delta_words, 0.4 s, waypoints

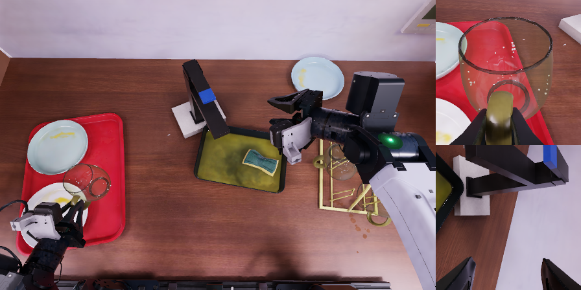R 124 447 251, -70 49 52, -21 -84 50, 47. L -348 582 67, 7 43 90, 100 -5 -6, 17. Camera 707, 0 93 36, 100 0 0

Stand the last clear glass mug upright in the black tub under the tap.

R left 59 up 9 away 17 tipaway 18 ccw 22 tipleft 11 close 1 L right 152 up 35 away 55 tipaway 6 cw 28 tipright 2 close 17
